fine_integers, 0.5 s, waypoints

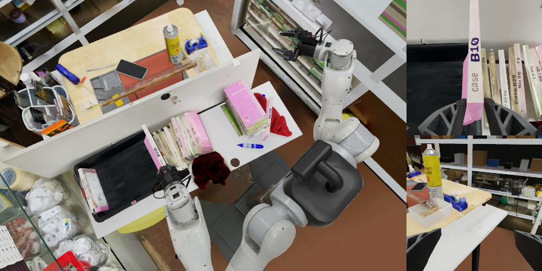R 456 -414 239, 90 33 -28, 35 -94 2, 80. L 393 301 214, 68 -19 -71, -28 -96 -1, 19. Camera 156 313 1296, 20 -19 -96, -69 -73 -1
45645,-41400,23912,-23284,-4429,-17480,7960,39261,30073,21424,27889,-4103,11501,1898

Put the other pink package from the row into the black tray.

45645,-41400,23912,-23284,-4429,-17480,7960,40004,34438,14481,30307,-6303,13498,0
